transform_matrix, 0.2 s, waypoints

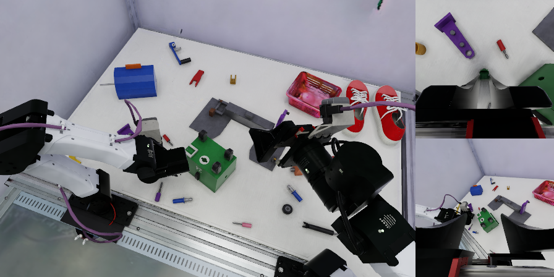R 192 -89 323, 74 67 -8, 59 -71 -38, 88. L 180 224 24, 66 38 -65, 49 -87 -1, 21. Camera -153 -67 800, 50 17 -85, 33 -94 1
right matrix: 0.313 0.593 0.742 0.192 -0.232 -0.710 0.665 -0.089 0.921 -0.380 -0.084 0.323; gripper: 0.088
left matrix: 0.569 0.490 0.660 0.180 0.307 -0.871 0.383 0.224 0.763 -0.015 -0.646 0.024; gripper: 0.021

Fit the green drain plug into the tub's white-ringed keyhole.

right matrix: 0.312 0.593 0.742 0.192 -0.233 -0.710 0.665 -0.089 0.921 -0.380 -0.084 0.323
left matrix: 0.567 0.496 0.658 0.177 0.306 -0.868 0.391 0.220 0.765 -0.020 -0.644 0.050; gripper: 0.000
